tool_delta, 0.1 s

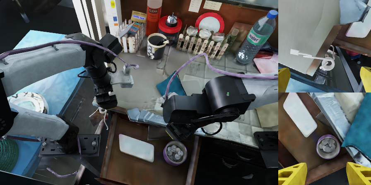R 140 533 218, -17 97 19, 74 0 67, 48. L -98 549 350, 16 99 3, 23 0 -97, 91. Camera 651, 2 84 55, 100 -2 0

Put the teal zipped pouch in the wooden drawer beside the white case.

R522537486495502517509 L500500500500500500501
